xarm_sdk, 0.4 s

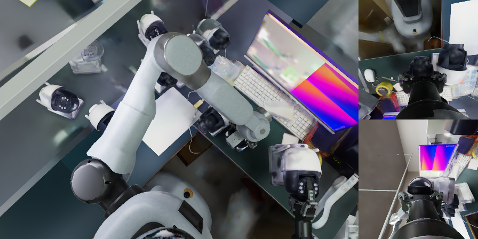R 399 -196 385, 77 63 7, 5 5 -100, 90. L 453 21 141, 14 -3 -99, 15 99 -1, 100. Camera 117 67 1182, 19 18 -96, 68 -73 0
right.set_servo_cartesian([399.0, -196.3, 384.7, -85.9, 0.1, -50.5])
right.set_gripper_position(755)
left.set_servo_cartesian([453.3, 20.7, 141.1, -179.5, 8.0, 171.6])
left.set_gripper_position(833)

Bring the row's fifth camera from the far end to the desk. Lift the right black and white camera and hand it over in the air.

right.set_servo_cartesian([398.9, -196.1, 384.9, -85.8, 0.0, -50.5])
right.set_gripper_position(411)
left.set_servo_cartesian([424.4, 26.6, 118.7, -179.5, 7.7, 171.3])
left.set_gripper_position(529)
